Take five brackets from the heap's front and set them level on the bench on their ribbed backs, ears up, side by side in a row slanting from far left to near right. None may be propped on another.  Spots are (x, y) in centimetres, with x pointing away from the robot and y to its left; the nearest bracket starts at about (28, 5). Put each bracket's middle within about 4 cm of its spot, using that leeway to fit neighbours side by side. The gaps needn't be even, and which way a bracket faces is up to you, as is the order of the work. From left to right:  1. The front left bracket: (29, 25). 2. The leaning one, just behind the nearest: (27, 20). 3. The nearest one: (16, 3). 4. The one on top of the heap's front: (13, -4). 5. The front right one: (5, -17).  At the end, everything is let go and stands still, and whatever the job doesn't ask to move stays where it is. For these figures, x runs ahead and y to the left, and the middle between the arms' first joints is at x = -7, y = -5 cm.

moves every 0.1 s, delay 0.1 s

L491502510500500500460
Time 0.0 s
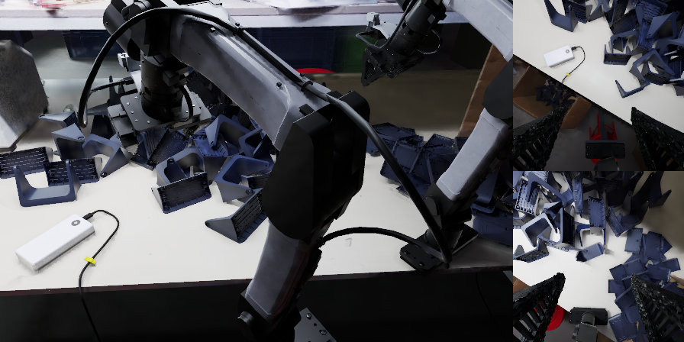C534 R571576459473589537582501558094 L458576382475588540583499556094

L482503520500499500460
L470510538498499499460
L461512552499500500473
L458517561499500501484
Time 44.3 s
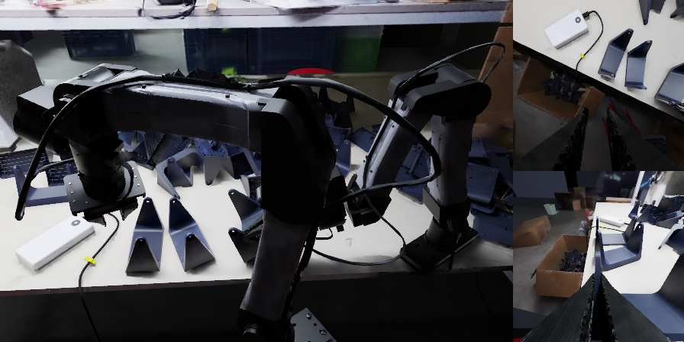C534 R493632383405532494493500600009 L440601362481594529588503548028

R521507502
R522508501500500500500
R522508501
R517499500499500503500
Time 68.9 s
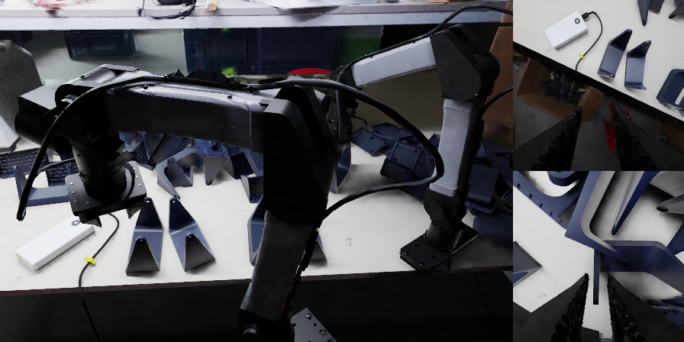C534 R548635451494600505550499586028 L440601362481594530588503547046

R504509497496500497500
R504509497496500497500
R503508497497500497472
R502505498498500498472
R502502499499500499491
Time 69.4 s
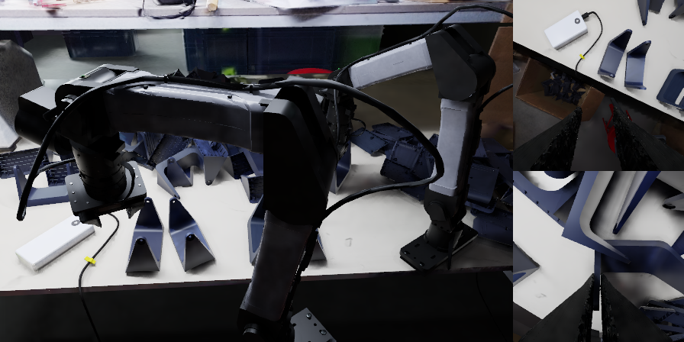C534 R548636451495600503550500586007 L440601362481594530588503547046

R502502499499500499494
R502502499499500499494
R502502499499500499494
R505500496498499498494
R508499494498497498494
R512498492498497498494
R515496489498498498494
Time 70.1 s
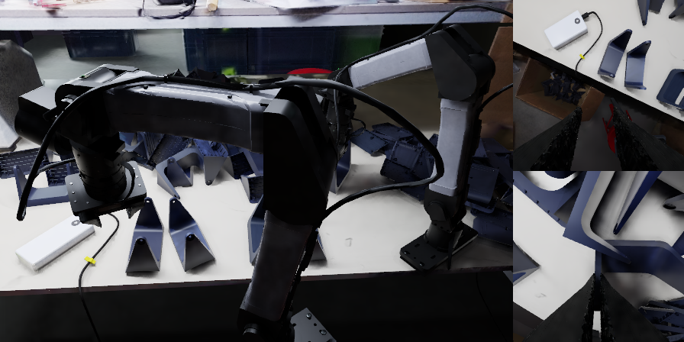C534 R548636451495600503549499587007 L440601362481594530588503547046

R524495480497500498494
R533495471497502497494
R540489462497503497494
R540483459497504497494
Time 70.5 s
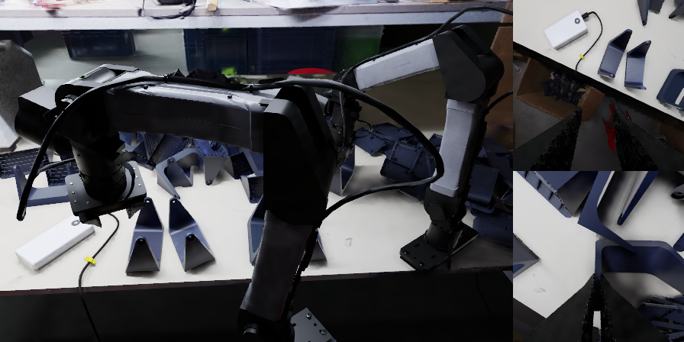C534 R553636445497600502548500588008 L440601362481594530588503547046

R531477463499503499494
R524474466501502501494
R517482475
R513491481
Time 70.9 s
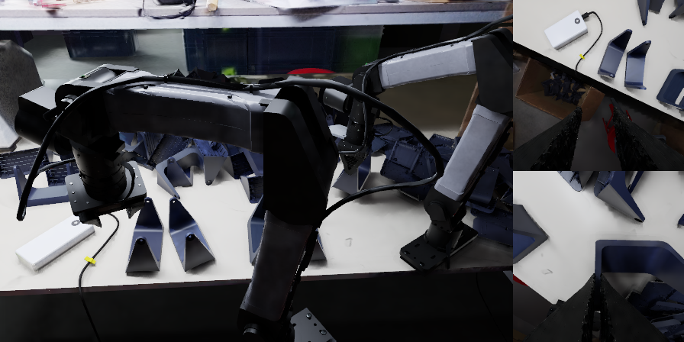C534 R559629438495600503549500587008 L440601362481594530588503547046

R511499487498502498494
R509501490498502498494
R509501490499502498494
R508501491
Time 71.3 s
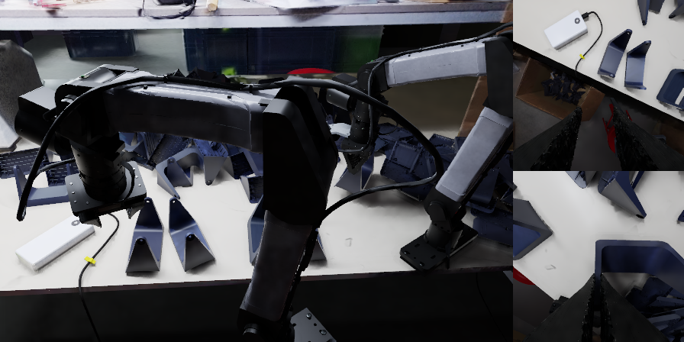C534 R560628436495600503549500587008 L440601362481594530588503547046

R507500492
R504498496
R502498499
hold
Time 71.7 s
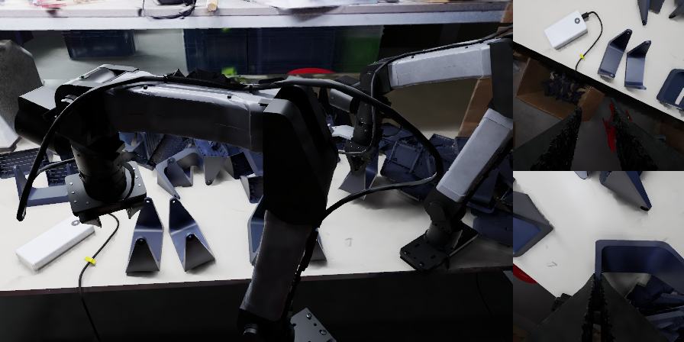C534 R562628434496600502550500587007 L440601362481594530588503547046

hold
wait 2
R496500486499497499494
R492500472499493499494
R489500452499486498494
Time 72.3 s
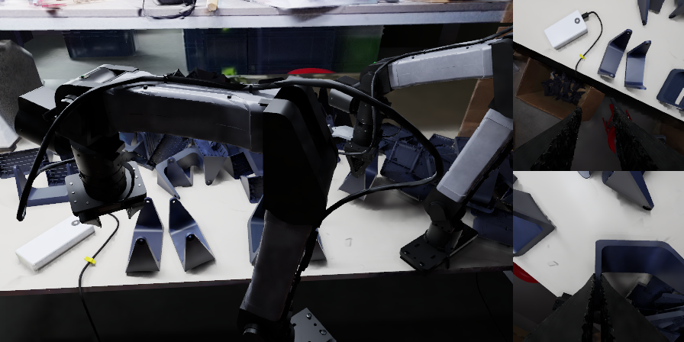C534 R560628430496600501546501589007 L440601362481594530588503547046

R490500441499482498494
R496500437499480497494
R502501439499480497494
R508502443500480498494
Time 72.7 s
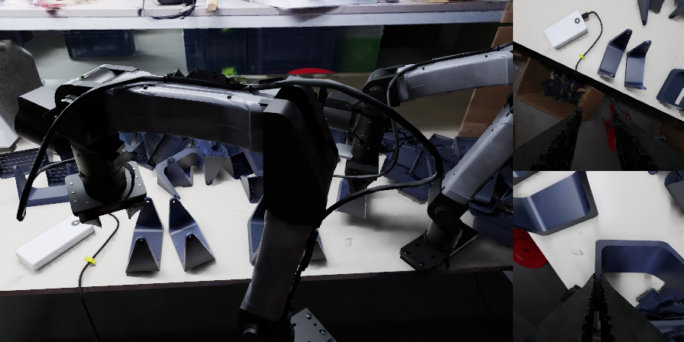C534 R557628412497600500524501597007 L440601362481594530588503547046

R511503446501480499494
R512508457501483500494
R511513468501486500494
R508518485501493499494
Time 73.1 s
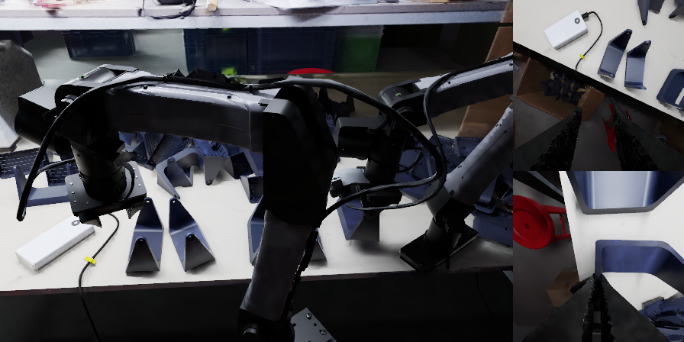C534 R562630392499600498495502600007 L440601362481594530588503547046

R502520495502498500494
R496516501501501502494
R493513501501501502494
R491507502501500503494
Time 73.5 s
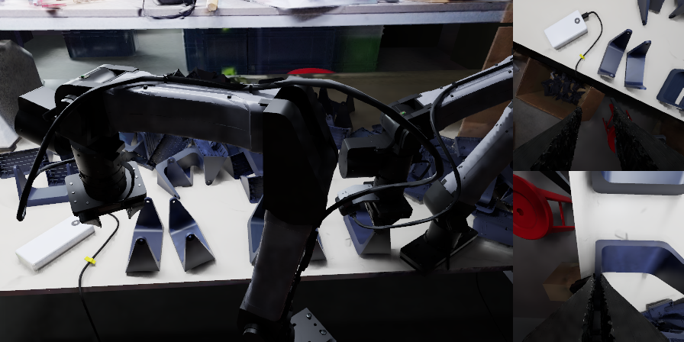C534 R566635390503600499493501600007 L440601362481594530588503547046

R491505501501500503494
R492505501
R492504501
R493504501
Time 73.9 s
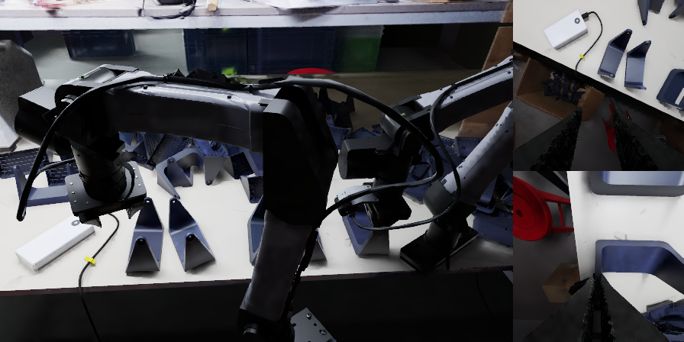C534 R565636390502600499493501600007 L440601362481594530588503547046

R493504501
R494503501
R495503500
R497502500
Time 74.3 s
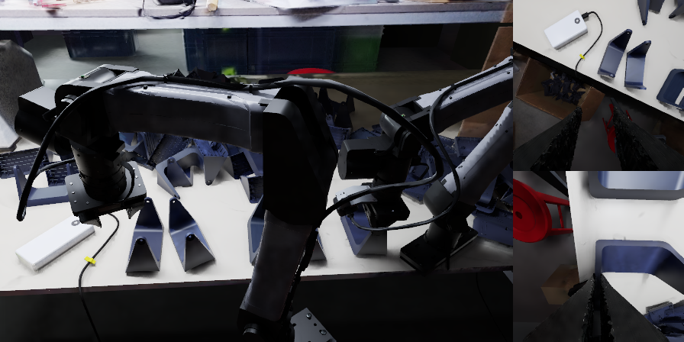C534 R564636391501600500493500600007 L440601362481594530588503547046

R498502500
R498502500
R498502500
R498502500
R498502500
R498502500
R498502500
R498502500
R498502500
R498502500500500500540
R498501500500500500540
R498500500500500500526
R500498500
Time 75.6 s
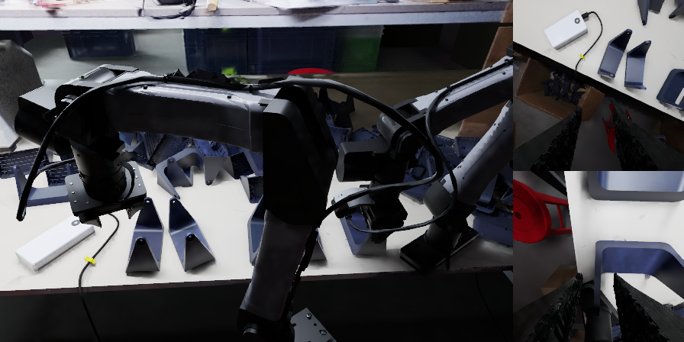C534 R563637391501600500493500600046 L440601362481594530588503547046

R501497500
R501498500
R508488501500500497500
R514478501500500494500
R512462502500500495500
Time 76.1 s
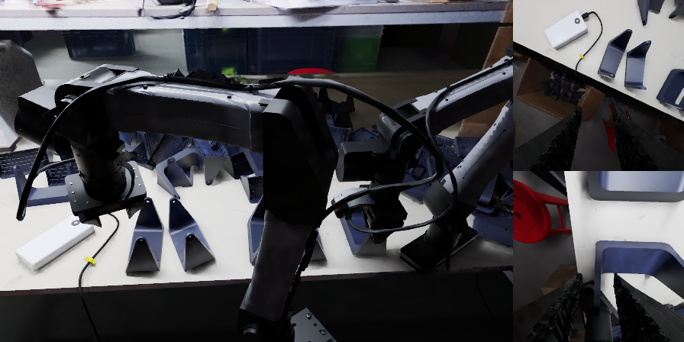C534 R564637391502600500493500600046 L440601362481594530588503547046

R506449502500501498500
R501444510501506501500
R500444518501511502500
R502453525501516502500
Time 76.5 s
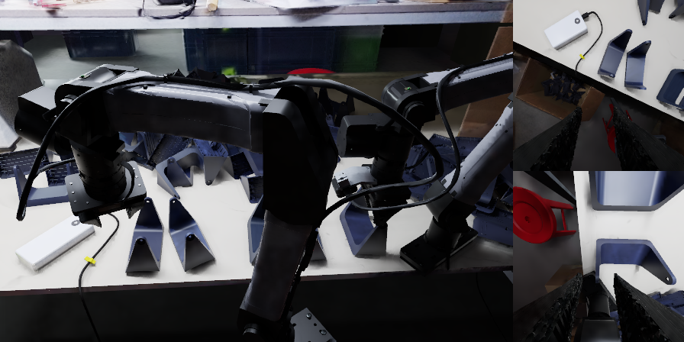C534 R561620392497600499498500600046 L440601362481594530588503547046

R503460526501516502500
R507476518501511500500
R508486509501505499500
R508493503
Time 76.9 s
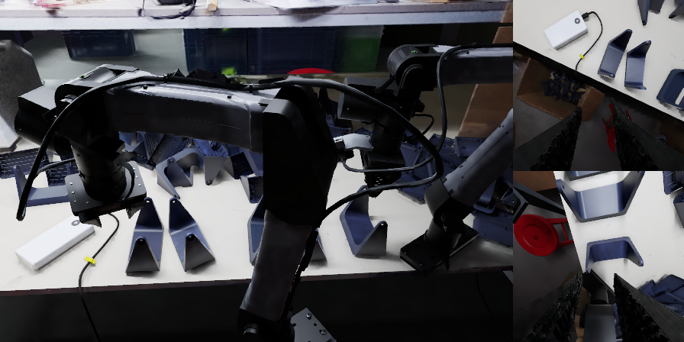C534 R560612398494600500512501599046 L440601362481594530588503547046

R506493502
R505493502
R504493502
R503494502
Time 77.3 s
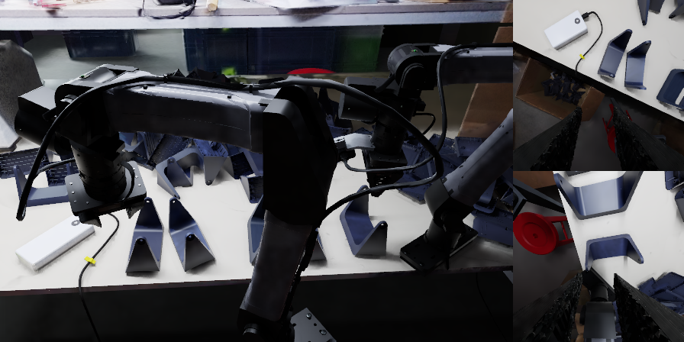C534 R561611398495600500512501599046 L440601362481594530588503547046

R502496503
R501498503
R500499502
hold
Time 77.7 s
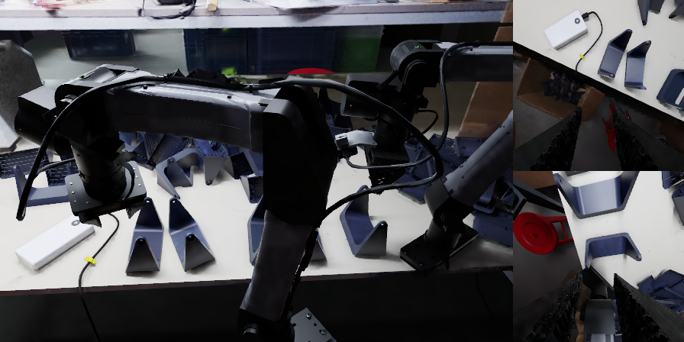C534 R561610399495600501513500599046 L440601362481594530588503547046

hold
hold
hold
hold
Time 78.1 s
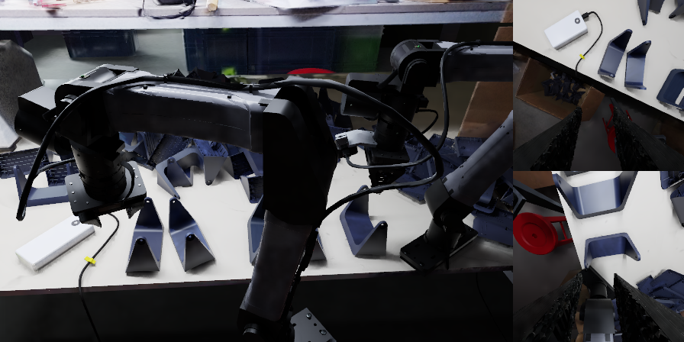C534 R561610399495600501513500599046 L440601362481594530588503547046

hold
hold
hold
hold
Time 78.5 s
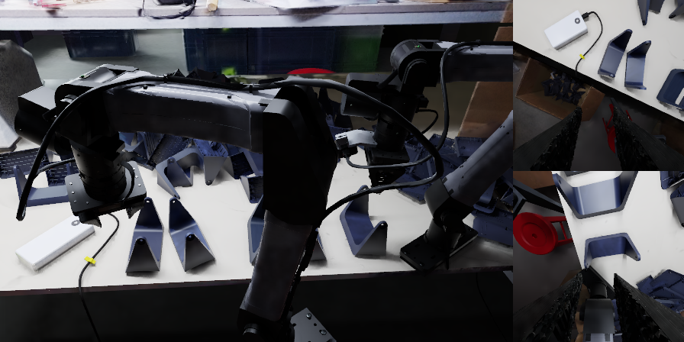C534 R561610399495600501513500599046 L440601362481594530588503547046

hold
hold
hold
hold
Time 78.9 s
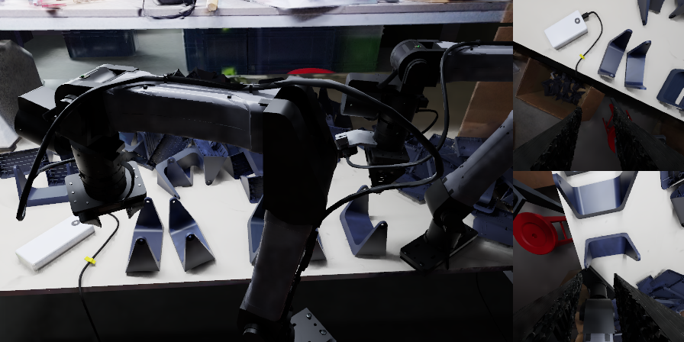C534 R561610399495600501513500599046 L440601362481594530588503547046

done
